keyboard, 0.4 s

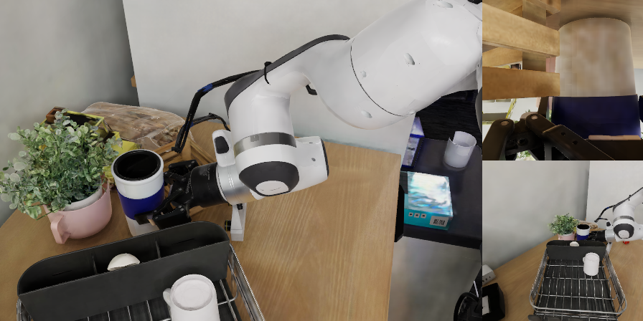R -181 664 669, -93 37 7, -7 -1 -100, 87. Camera 736, 0 64 76, 100 0 0

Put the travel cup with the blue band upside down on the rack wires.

> d3 r6 s1 x48
